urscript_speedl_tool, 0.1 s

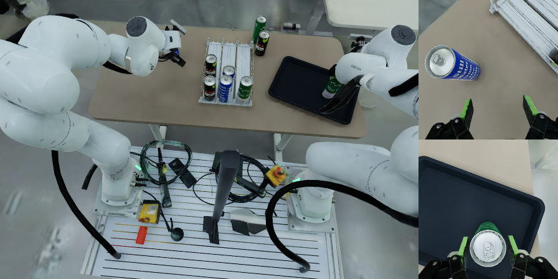R 560 784 671, 3 94 35, 100 0 -9, 61. L -150 808 796, 21 86 46, 78 14 -61, 84. Camera 907, 1 90 43, 100 -1 0

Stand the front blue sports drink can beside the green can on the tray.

speedl(in_tool([0.011, 0.000, -0.092, 0.00, 0.00, 0.00]), a=5) # right
rq_move(47) # right
speedl(in_tool([0.000, 0.000, 0.000, 0.00, 0.00, 0.00]), a=5) # left
rq_move(0) # left
